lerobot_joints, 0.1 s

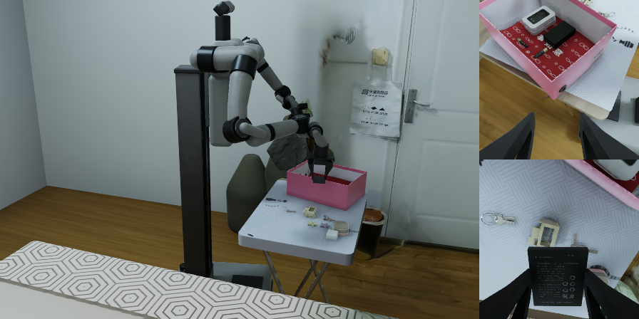R joints -1 38 -37 -124 -70 42 -94, 420 -133 155, -2 -1 -100, 100 3 -2, 45. L joints 9 96 -26 -108 35 -28 -42, 359 283 207, 22 -75 -62, -96 -28 -1, 39. Torso joints 706. Base. Camera 302 -1828 837, -11 93 -34, 99 11 0
{"right_j1.pos": -1.1, "right_j2.pos": 38.3, "right_j3.pos": -36.8, "right_j4.pos": -123.5, "right_j5.pos": -69.6, "right_j6.pos": 42.1, "right_j7.pos": -93.6, "right_grip.pos": 50, "left_j1.pos": 8.6, "left_j2.pos": 95.7, "left_j3.pos": -25.9, "left_j4.pos": -108.5, "left_j5.pos": 35.4, "left_j6.pos": -27.6, "left_j7.pos": -41.8, "left_grip.pos": 44, "t1.pos": 705.7, "forward.pos": 0.0, "left.pos": 0.0, "turn_left.pos": 0.0}

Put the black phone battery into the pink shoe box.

{"right_j1.pos": -4.5, "right_j2.pos": 35.0, "right_j3.pos": -42.2, "right_j4.pos": -120.8, "right_j5.pos": -72.0, "right_j6.pos": 50.9, "right_j7.pos": -94.0, "right_grip.pos": 38, "left_j1.pos": 8.6, "left_j2.pos": 95.7, "left_j3.pos": -25.9, "left_j4.pos": -108.5, "left_j5.pos": 35.4, "left_j6.pos": -27.6, "left_j7.pos": -41.8, "left_grip.pos": 45, "t1.pos": 705.7, "forward.pos": 0.0, "left.pos": 0.0, "turn_left.pos": 0.0}
